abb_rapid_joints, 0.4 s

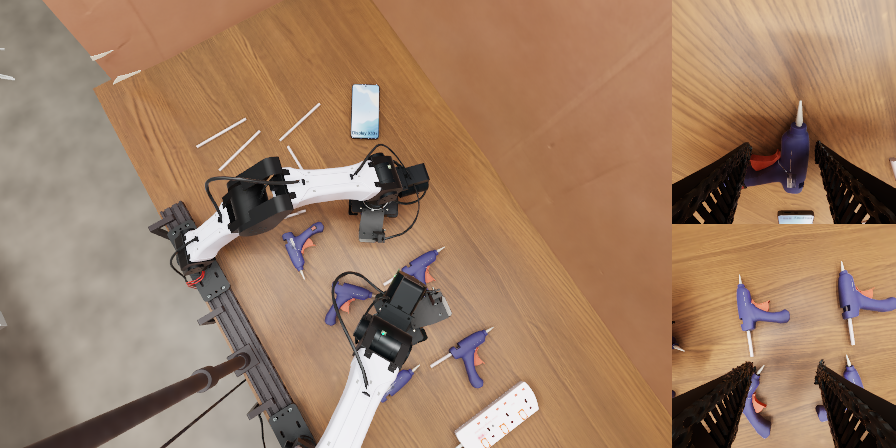R joints 30 96 73 -51 15 37, 348 -105 130, 40 -8 -91, -16 -99 2, 62. L joints -16 130 103 -62 -2 109, 427 142 29, 1 3 -100, -83 56 1, 63. Camera 218 -18 999, 11 17 -98, 85 -52 1
T_ROB_R: MoveAbsJ [29.8,96.3,73.1,-50.7,14.7,37.1], vmax, fine, tool0;
T_ROB_R: g_MoveTo 61.5;
T_ROB_L: MoveAbsJ [-15.7,130.2,102.8,-62.1,-2.1,109.3], vmax, fine, tool0;
T_ROB_L: g_MoveTo 62.8;

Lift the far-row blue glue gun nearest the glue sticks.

T_ROB_R: g_MoveTo 62.4;
T_ROB_L: MoveAbsJ [-15.0,130.8,99.5,-59.6,-1.0,109.0], vmax, fine, tool0;
T_ROB_L: g_MoveTo 61.9;
